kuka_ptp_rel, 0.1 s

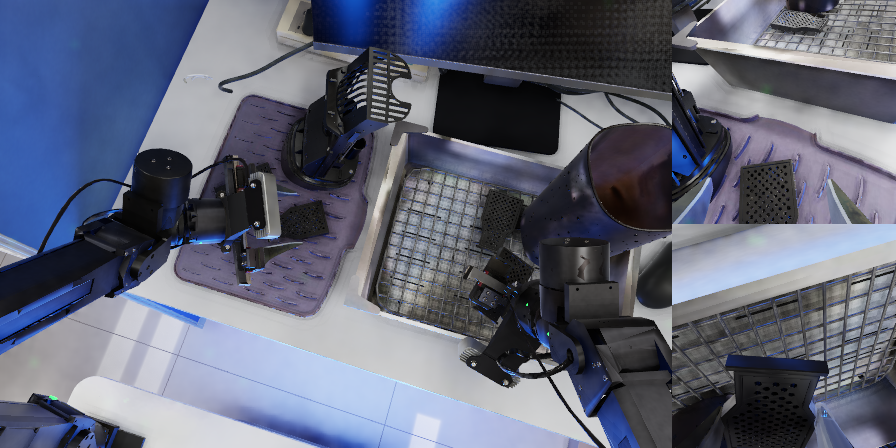R joints 21 89 63 -38 -2 -148, 344 -171 91, 36 18 -92, 15 96 25, 51. L joints -8 92 39 16 45 40, 356 129 84, 43 -78 -46, -90 -41 -15, 67. Camera 165 -1 771, 28 9 -96, 29 -96 -1

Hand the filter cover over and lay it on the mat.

R: PTP_REL {A1 0.62, A2 0.01, A3 0.67, A4 0.12, A5 -1.42, A6 2.65}
R: GRIP(36.2)
L: PTP_REL {A1 0.22, A2 -0.26, A3 -0.63, A4 2.54, A5 1.87, A6 0.23}
L: GRIP(68.0)
